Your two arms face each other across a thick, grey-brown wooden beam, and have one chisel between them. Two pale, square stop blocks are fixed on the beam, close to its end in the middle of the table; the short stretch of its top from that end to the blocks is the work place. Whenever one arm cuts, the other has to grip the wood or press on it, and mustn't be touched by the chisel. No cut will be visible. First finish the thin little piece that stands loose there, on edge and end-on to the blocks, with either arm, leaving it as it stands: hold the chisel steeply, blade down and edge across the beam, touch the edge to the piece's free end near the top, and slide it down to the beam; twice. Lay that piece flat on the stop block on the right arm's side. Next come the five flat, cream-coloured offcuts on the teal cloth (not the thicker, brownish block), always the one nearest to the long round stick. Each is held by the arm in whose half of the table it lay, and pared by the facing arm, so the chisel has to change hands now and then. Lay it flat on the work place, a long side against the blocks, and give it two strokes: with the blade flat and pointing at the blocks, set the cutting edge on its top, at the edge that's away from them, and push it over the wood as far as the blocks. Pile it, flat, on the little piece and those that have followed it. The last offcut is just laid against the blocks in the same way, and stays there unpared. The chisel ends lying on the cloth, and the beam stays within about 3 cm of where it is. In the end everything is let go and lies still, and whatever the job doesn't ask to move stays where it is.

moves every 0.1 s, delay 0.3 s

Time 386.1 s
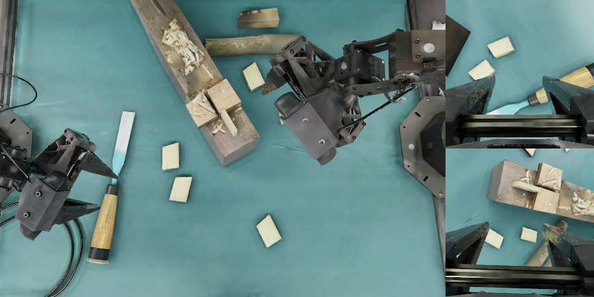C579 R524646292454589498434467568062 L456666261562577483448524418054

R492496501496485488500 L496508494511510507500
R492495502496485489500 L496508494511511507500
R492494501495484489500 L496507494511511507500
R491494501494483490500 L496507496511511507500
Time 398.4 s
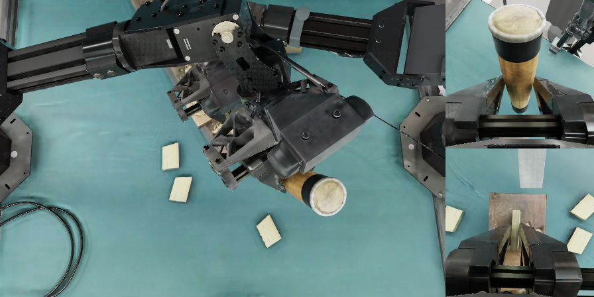C579 R507668292529582451414500449007 L525619261538573444417499444030

L493472503499500493490
L494471501499500493490
L494470500499500493490
L493470500499500493490
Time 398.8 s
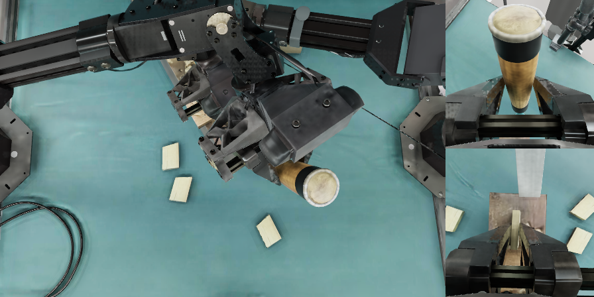C579 R507668292529582451414500449007 L524620263538573443417499444030

L493470500499500493490
L495476500499500494490
L498486501499500496490
L500494500
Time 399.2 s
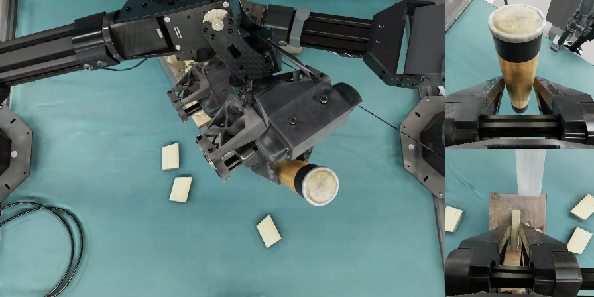C579 R507668292529582451414500449007 L524617263539572443417501444030

L500497500
hold
hold
hold
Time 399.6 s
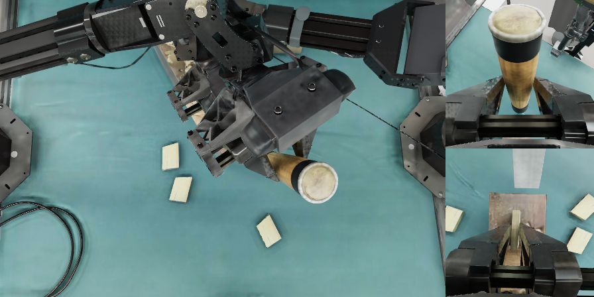C579 R507668292529582451414500449007 L523613263542570442418504444030

hold
L502504503501500501490
L503507506
L504508508502499501490
L505510510
L505511508
L503512507
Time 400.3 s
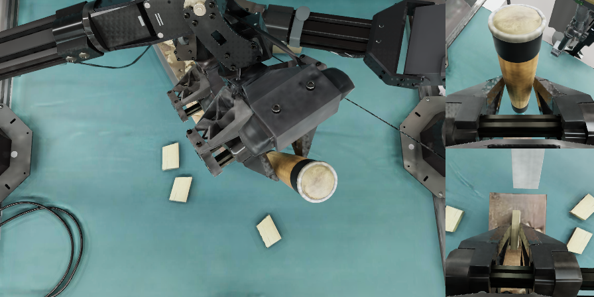C579 R507668292529582451414500449007 L523612264543570443417504444030

L501514507
L500513507
L499508505
L499503503
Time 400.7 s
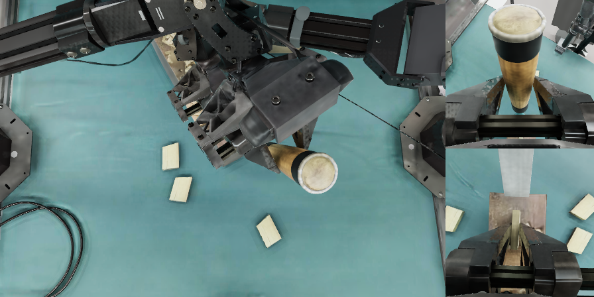C579 R507668292529582451414500449007 L523613266544570444418506443030

hold
hold
hold
hold
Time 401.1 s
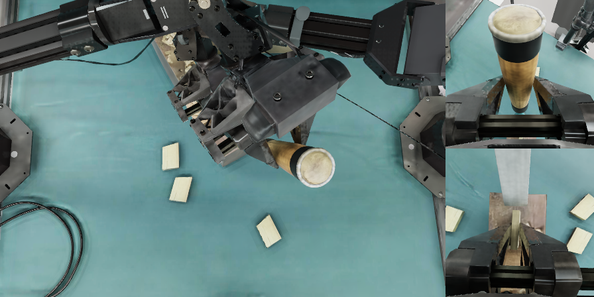C579 R507668292529582451414500449007 L523616268543571444418504443030

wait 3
L499500501
L498500503
L497500505
L497500506
L498500504
L499500502
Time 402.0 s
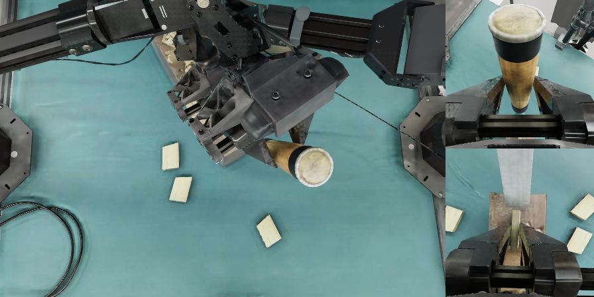C579 R507668292529582451414500449007 L523616268542571444418504443030

L499500502
L499500502
L500501502
hold
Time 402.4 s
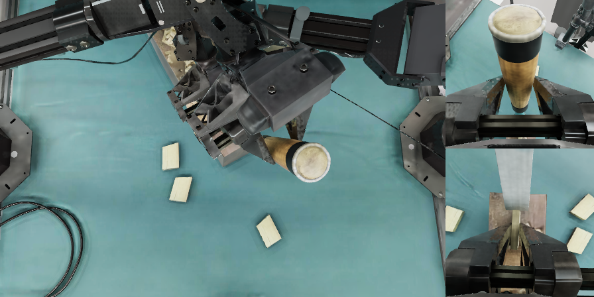C579 R507668292529582451414500449007 L522616269543571444418504443030

L500504501
L500507502
L500510502
L500510502
L501511502
L501510502
L501508501
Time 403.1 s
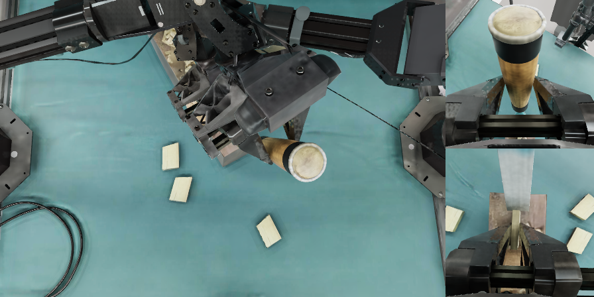C579 R507668292529582451414500449007 L522618269542571444418504443030

L500506501
L501508501
L501507501
L501507501
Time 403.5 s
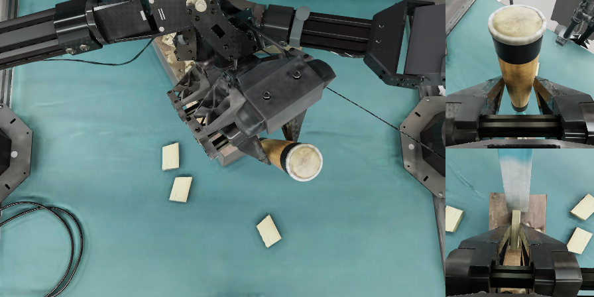C579 R507668292529582451414500449007 L522621269542571444418504443030

L501506501
L502506502
L502506502
L502506502
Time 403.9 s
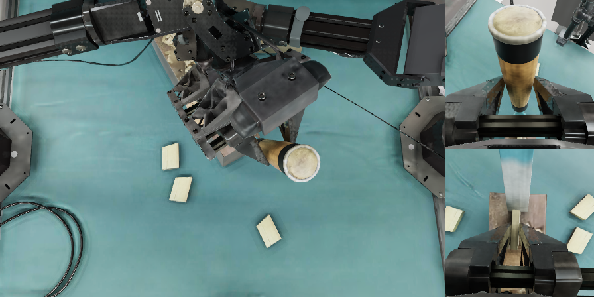C579 R507668292529582451414500449007 L521621269543570444418505443030

L502506502
L502506502
L502506502
L502505502
L502505502
L502505502
L502505502
L501505501
L501504502
L500503502
L504499497503497501490
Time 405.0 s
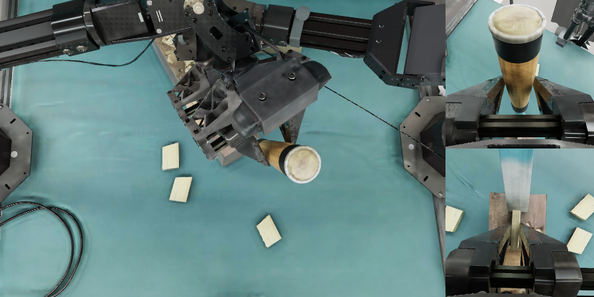C579 R507668292529582451414500449007 L521621269543570443418505443030

L507495491504493500490
L507485489504494500490
L505474488502497499490
L501474493
L497481495500501497490
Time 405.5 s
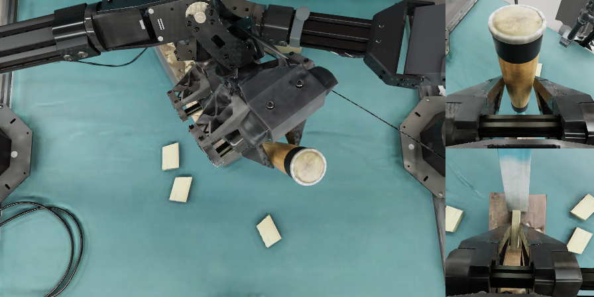C579 R507668292529582451414500449007 L523622269544572446420505440030

L495488495
L496490495
L496489495
L496489496
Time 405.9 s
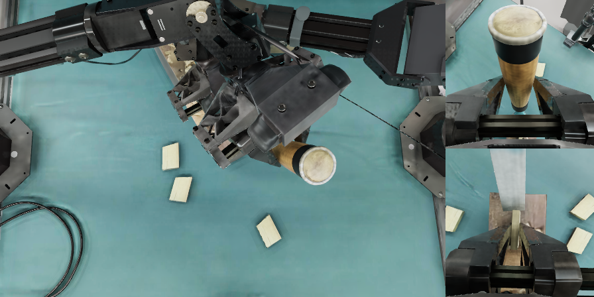C579 R507668292529582451414500449007 L524618269546574450422506438030

L496489496
L496488495
L496488495
L496488495
L496489495
L497490496
L498494496
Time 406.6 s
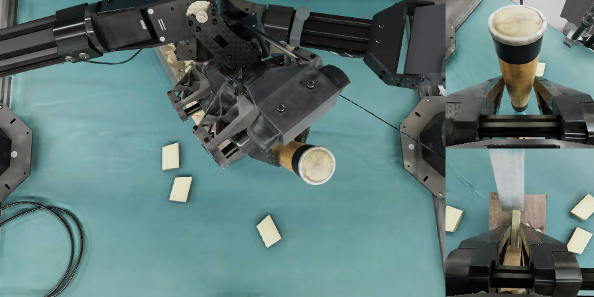C579 R507668292529582451414500449007 L524618269546573450422506438030

L499498497
L500499498
L500499498
L500500498
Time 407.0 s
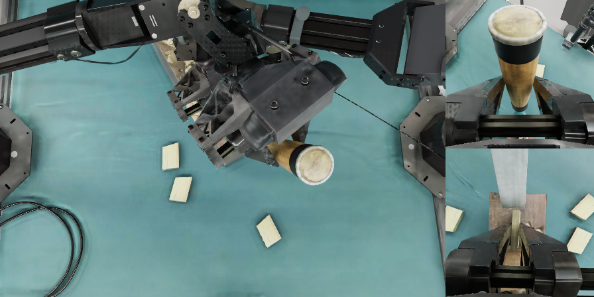C579 R507668292529582451414500449007 L523616268547573449422507438030

hold
hold
hold
hold
L499500501
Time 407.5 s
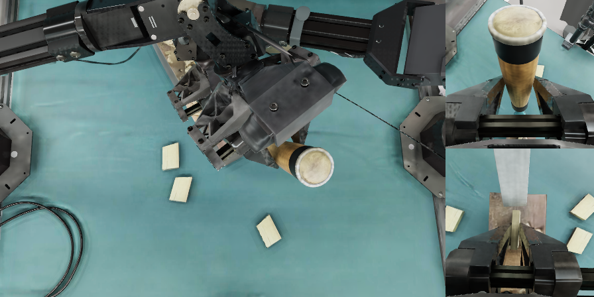C579 R507668292529582451414500449007 L523616268547572449422507438030

L497500504
L496499505
L495499507
L496500508
L498500508
L500503507
L500507505
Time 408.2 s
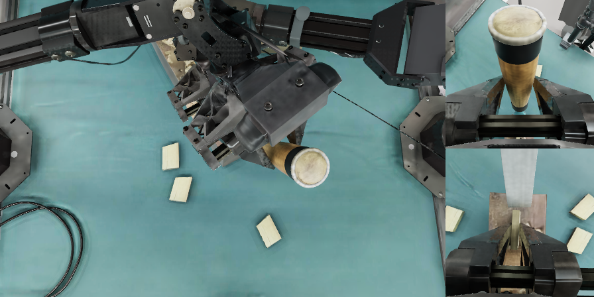C579 R507668292529582451414500449007 L522616268546572449421507439030

L500510505
L500511506
L500507506
L500507506
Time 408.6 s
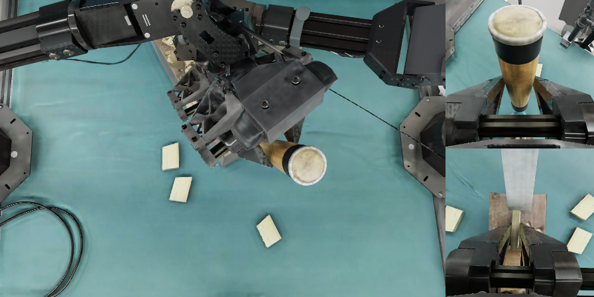C579 R507668292529582451414500449007 L521616268546572449421507439030

L500507506
L500506505
L500507505
L500508506
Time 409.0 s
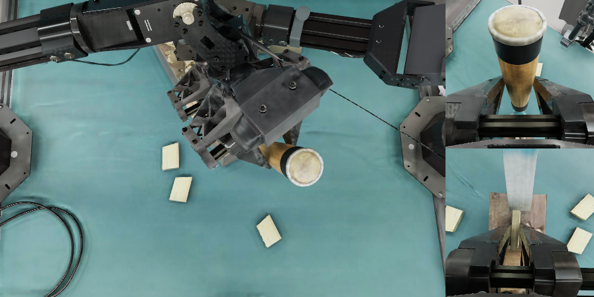C579 R507668292529582451414500449007 L521619268546572449421507439030

L499507506
L500505506
L500504506
L501504506
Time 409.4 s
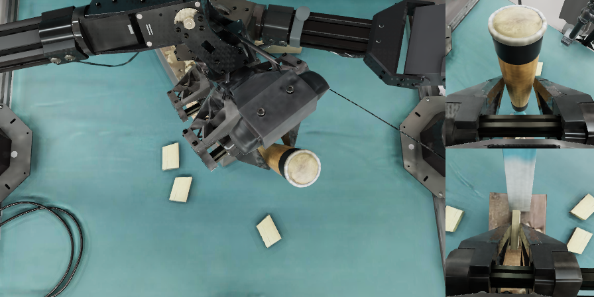C579 R507668292529582451414500449007 L521621268546572449421507439030

L500504506
L500504506
L500504505
L501504505
L501504505
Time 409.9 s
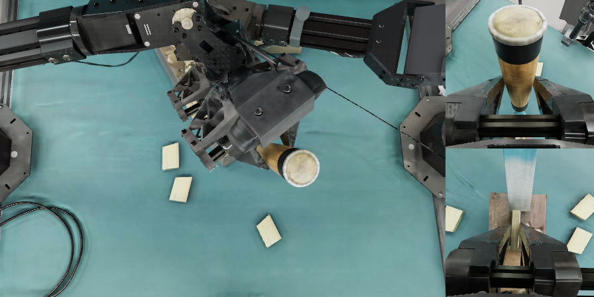C579 R507668292529582451414500449007 L521621268547572448421507439030

L501504505
L501504504
L501503504
L501503504
L501503503
L501503503
L501503503
L505497495
L510491486
L513486473500499502490
L513483456498500502490
L509483450497501502490
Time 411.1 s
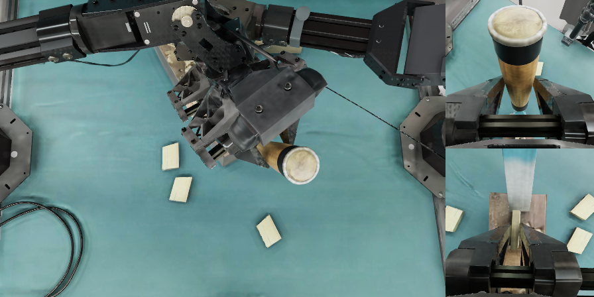C579 R507668292529582451414500449007 L522621269547572449422507438030

R500492500499500502494 L501498448498500506490
R500483499498500504494 L494511451500497510490
R500479499497500504494 L492516458500496510490
R500479500496500507494 L489523467503497509490
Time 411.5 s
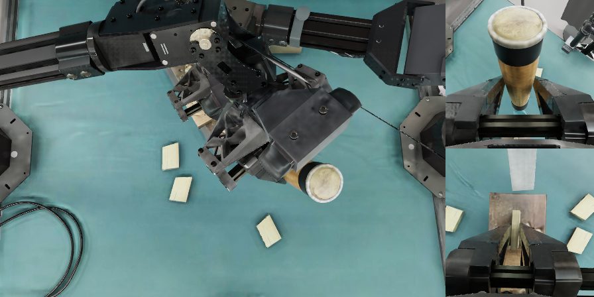C579 R507668292529582451414500449007 L525618262546575452424504435030

R499481503494500511494 L486533477505497509490
R499481505493501513494 L484535482507496509490
R498487511493501513494 L482529487508497507490
R496493515493501513494 L480523489509499504490
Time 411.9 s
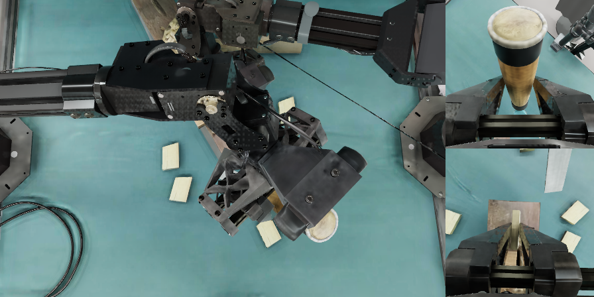C579 R507662290525582448415493448007 L523627254538582458429497430030

R495497518493501513494 L479522492510500503490
R494499520493502513494 L478523495511501503490
R493499521493502513494 L477522496511502502490
R493499520492502512494 L477521497511503502490
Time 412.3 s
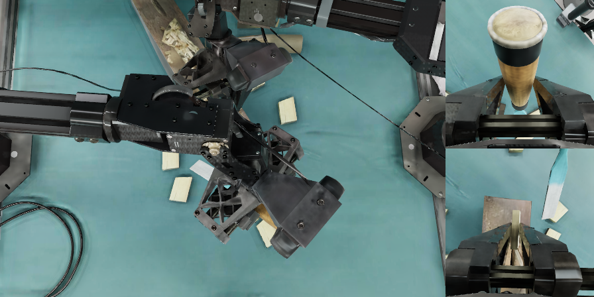C579 R506658293513580441418475448007 L518643255530591470433498426030

R493501520492501512494 L476520498512504502490
R493503521492501512494 L475521499513505502490
R494506519493502510494 L477518498512506501490
R496513514495502506494 L476517499512507501490
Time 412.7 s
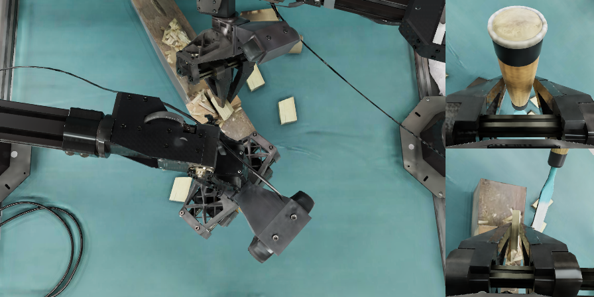C579 R504658298501575434424457451007 L511655259523596484431505427030

R498518508497502502494 L475518499513509501490
R499518504 L478513497511508500490
R499517503 L477513496512509500490
R500516503 L473515498514511501490
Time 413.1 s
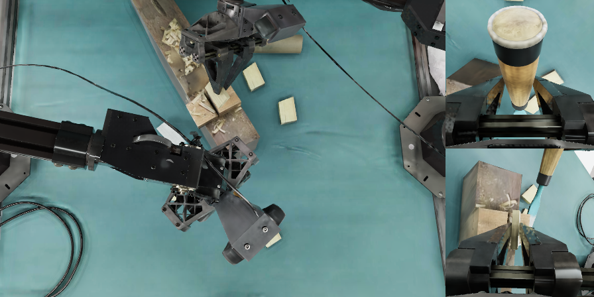C579 R502658303491570429430445454007 L503665263518598499427513433030

R500513503 L479510495510509501490
R500511503 L477510494511510501490
R500509503 L473512495513513501490
R500508503 L467515494515515501490
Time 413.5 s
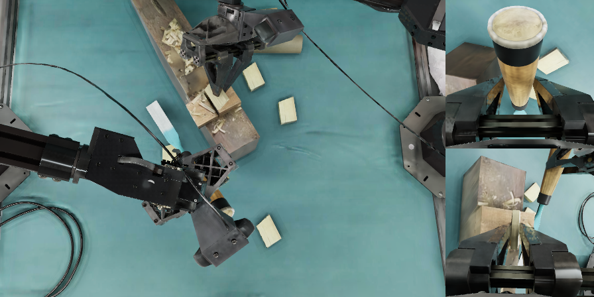C579 R502661303491570429431444455007 L494673266515598513420519443030

R500508503 L464515491515516501490
R500508503 L463514487514516500490
R500506503 L462513486513516500490
R500503503 L471509486510513500490
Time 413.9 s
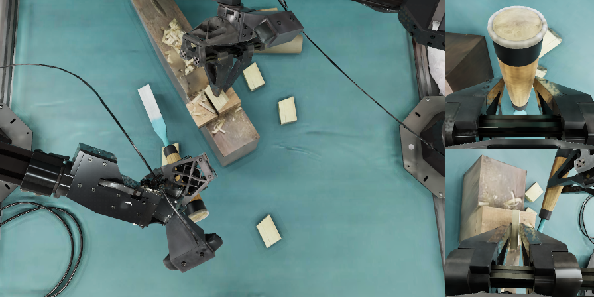C579 R502662303491569429430444455007 L485679268514595527412524458030

R500501502 L472511485508510499490
L472513485506508498490
L472514483505508498490
L477511484505507499490
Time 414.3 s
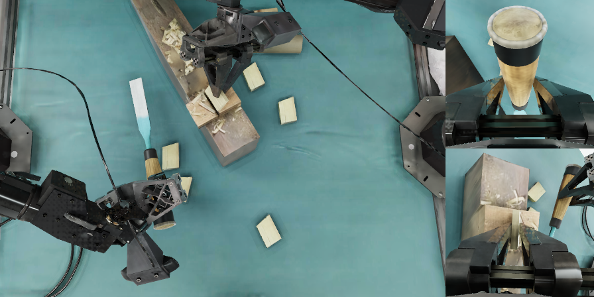C579 R502663304491569428430445456007 L473684266517591538407527476030

L485512488503505499490
L491514492502503499490
L493515493
L493516493
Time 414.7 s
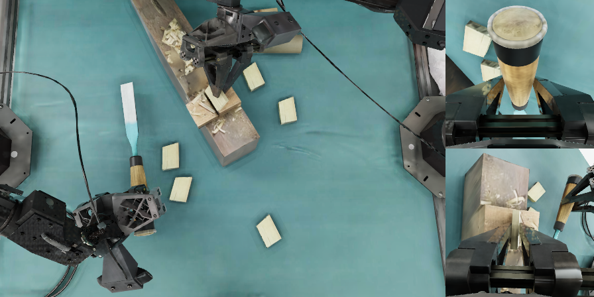C579 R502663304491569428429445456007 L465688263520589542406529484030

L494515493501503501490
L495514493
L494514494
L495513494
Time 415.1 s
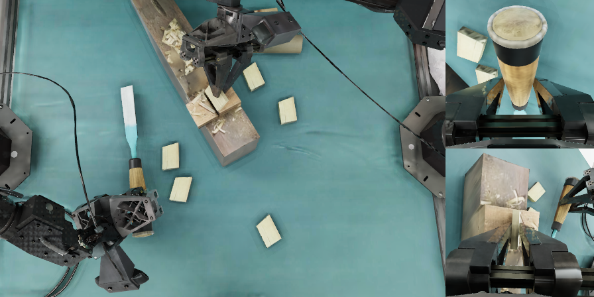C579 R502663304491569428429445456007 L464692263522588542406531485030

L495513494
L495510495
L494507495
L494505495
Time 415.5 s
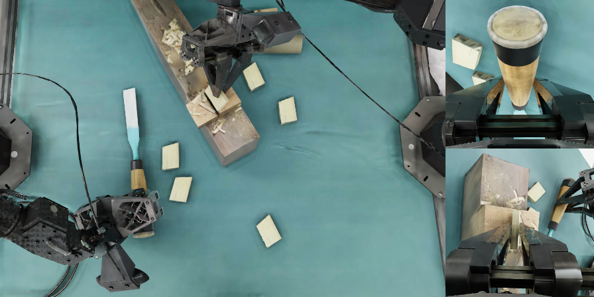C579 R502663304491569428429445456007 L464695262523588541406531486030

L495505495
L495505495
L495505495
L496504495
L497502497
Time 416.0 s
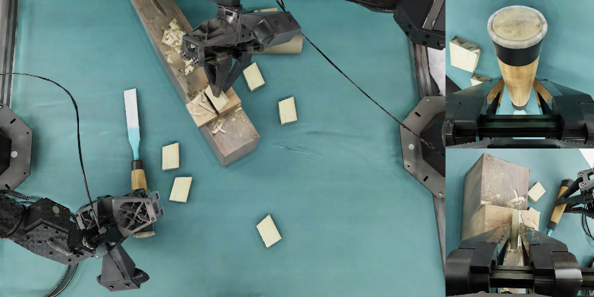C579 R502663304491569428429445456007 L464696262523588541406531486030

L498502499
hold
hold
hold
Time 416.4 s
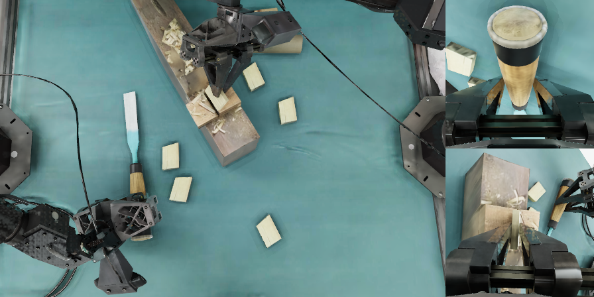C579 R502663304491569428429445456007 L463697261523588542406530487030

R500501500499500500515 L500499500500499500524
R500501500499500500515 L500499500501499500524
R504498502500500500511 L500499500500500500520
R507493502
R510490503
